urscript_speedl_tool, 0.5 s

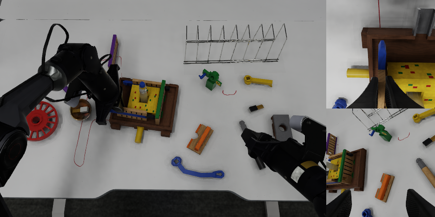R 205 643 221, -30 64 71, 83 54 -13, 61. L -123 756 351, 26 96 -6, 16 2 99, 7. Camera 853, -1 91 42, 100 1 0

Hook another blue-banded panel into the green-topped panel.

speedl(in_tool([0.000, 0.000, 0.000, 0.00, 0.00, 0.00]), a=5) # right
rq_move(99) # right
speedl(in_tool([0.001, 0.004, 0.001, 0.00, 0.00, 0.00]), a=5) # left
rq_move(255) # left
